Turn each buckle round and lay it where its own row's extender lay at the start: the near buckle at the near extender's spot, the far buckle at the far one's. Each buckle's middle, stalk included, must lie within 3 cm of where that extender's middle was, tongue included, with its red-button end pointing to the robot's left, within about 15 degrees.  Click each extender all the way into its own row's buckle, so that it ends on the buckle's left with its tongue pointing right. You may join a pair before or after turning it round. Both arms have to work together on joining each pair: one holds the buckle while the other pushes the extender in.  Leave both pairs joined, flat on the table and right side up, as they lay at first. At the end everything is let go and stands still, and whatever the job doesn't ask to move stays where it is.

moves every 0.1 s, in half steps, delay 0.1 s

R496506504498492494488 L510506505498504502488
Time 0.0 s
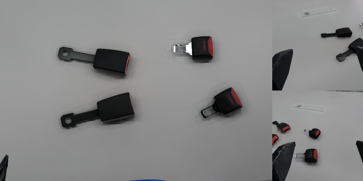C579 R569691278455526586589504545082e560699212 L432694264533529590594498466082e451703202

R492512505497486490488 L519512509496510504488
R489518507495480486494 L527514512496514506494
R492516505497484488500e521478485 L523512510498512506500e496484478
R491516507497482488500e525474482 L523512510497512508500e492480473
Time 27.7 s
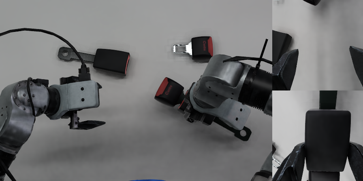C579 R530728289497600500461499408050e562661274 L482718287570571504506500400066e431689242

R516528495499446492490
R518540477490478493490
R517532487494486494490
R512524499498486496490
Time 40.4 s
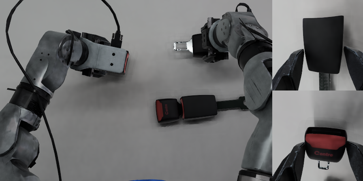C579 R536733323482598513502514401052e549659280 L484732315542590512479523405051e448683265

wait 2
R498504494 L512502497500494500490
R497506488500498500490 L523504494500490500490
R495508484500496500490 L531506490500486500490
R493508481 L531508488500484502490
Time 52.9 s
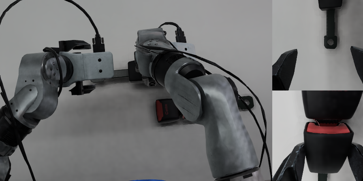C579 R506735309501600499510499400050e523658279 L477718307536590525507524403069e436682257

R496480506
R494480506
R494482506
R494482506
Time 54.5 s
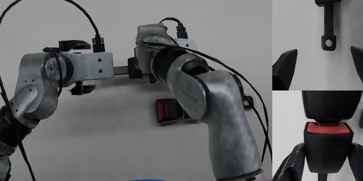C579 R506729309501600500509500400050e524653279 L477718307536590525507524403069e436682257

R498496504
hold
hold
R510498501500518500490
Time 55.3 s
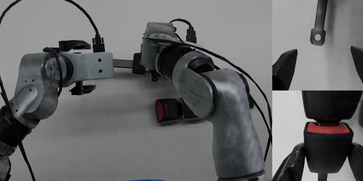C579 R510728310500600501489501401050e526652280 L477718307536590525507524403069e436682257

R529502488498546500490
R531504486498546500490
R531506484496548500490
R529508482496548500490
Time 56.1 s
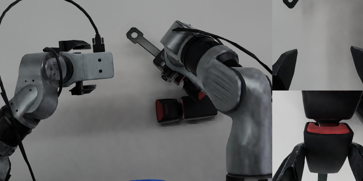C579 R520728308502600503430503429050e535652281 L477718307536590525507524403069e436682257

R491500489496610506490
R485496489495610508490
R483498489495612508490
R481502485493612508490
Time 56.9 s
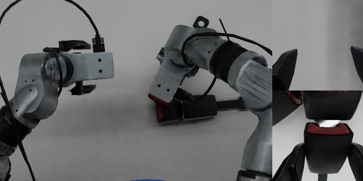C579 R521728308502600501416501554050e546655280 L477718307536590525507524403069e436682257

R485502511500558506490
R482498523502540506490
R484502523502536506490
R484504521502536506490
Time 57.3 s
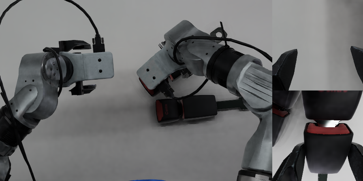C579 R520729311502600502442500581050e547658280 L477718307536590525507524403069e436682257

R486504521502534506490
R486506521502534506490
R488506521502532506490
R489506513502524506490
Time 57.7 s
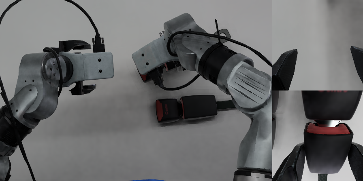C579 R519730316501600504460497592050e543661281 L477718307536590525507524403069e436682257

R491510507502522506490
R490514503500520506490
R488516505500522506490
R490510503500514504490
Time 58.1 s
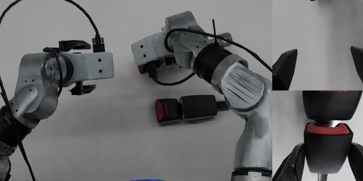C579 R519731318501600505473495596050e541663281 L477718307536590525507524403069e436682257

R492510499500514504490
R492514495500514504490
R488516493500514504490
R488514495500514504490
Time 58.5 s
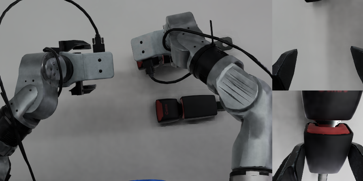C579 R519733319501600506482494598050e540665281 L477718307536590525507524403069e436682257

R490512495500512504490
R492512495500506504490
R490514493
R488514493
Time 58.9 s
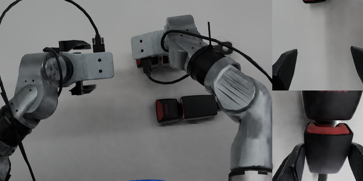C579 R520735319501600507489493599050e539666281 L477718307536590525507524403069e436682257

R488514493
R490514495
R490512495
R490512495
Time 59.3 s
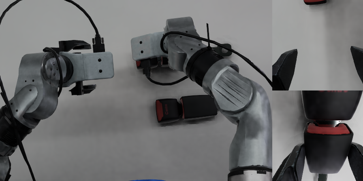C579 R519737319501600507490493599050e538668280 L477718307536590525507524403069e436682257

R490512493
R490514493
R492510493
R492508495
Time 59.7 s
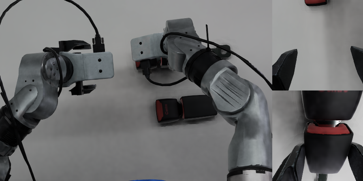C579 R519738318500600507490493599050e538669280 L477718307536590525507524403069e436682257

R492506495
R494504496
R492504493
R492504493
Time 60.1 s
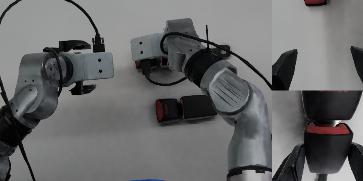C579 R519738319500600507490493599050e538669280 L477718307536590525507524403069e436682257

R494504496
R496502498
R496502498
hold
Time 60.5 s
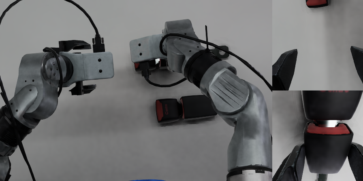C579 R518739318500600507489493599050e538670280 L477718307536590525507524403069e436682257

hold
hold
R500500498500500500517
R500500498500500500517
R500500498500500500512
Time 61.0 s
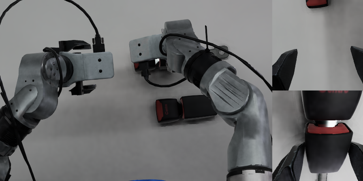C579 R518739318499600507489493599059e538670280 L477718307536590525507524403069e436682257

hold
hold
hold
hold
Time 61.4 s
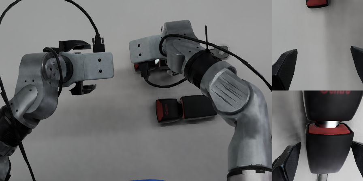C579 R518739318500600507489493599066e538669280 L477718307536590525507524403069e436682257

R500488500500500500505
R500476500500500500505
R498468500
R496468496
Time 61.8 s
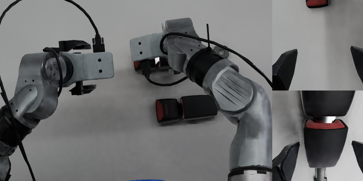C579 R519736319500600508488492599070e539667280 L477718307536590525507524403069e436682257

R496470494
R496472494
R496472494
R496470494
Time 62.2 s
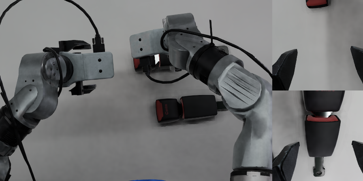C579 R519730319500600508488492599070e541663281 L477718307536590525507524403069e436682257

R499468492
R499468492
R497468492
R497470492
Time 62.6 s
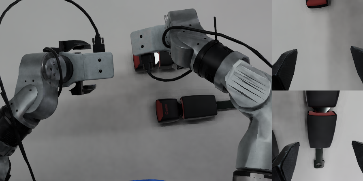C579 R519725318500600509488492599070e543659281 L477718307536590525507524403069e436682257

R496480494
R496492496
R494498496
R496498498
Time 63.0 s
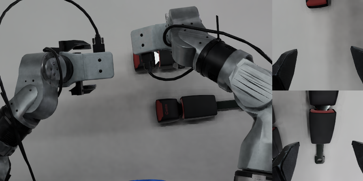C579 R519722318501600508488492599070e543657281 L477718307536590525507524403069e436682257

R496498498
R496498500
R496498500
hold
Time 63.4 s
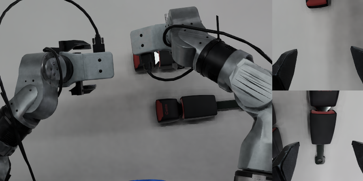C579 R519722317500600508488492599070e544657281 L477718307536590525507524403069e436682257

hold
hold
hold
hold
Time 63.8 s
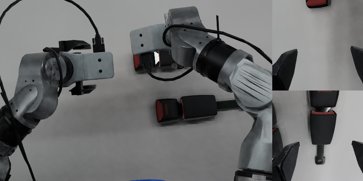C579 R519721317500600508488492599070e543657281 L477718307536590525507524403069e436682257

hold
hold
hold
hold
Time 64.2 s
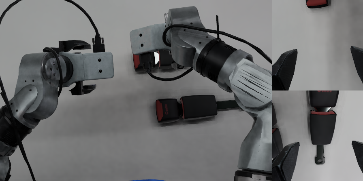C579 R519721318500600508489492599070e543657281 L477718307536590525507524403069e436682257

hold
hold
hold
hold
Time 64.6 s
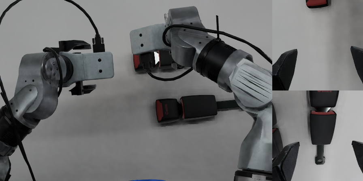C579 R519721317500600508488492599070e543657281 L477718307536590525507524403069e436682257

done
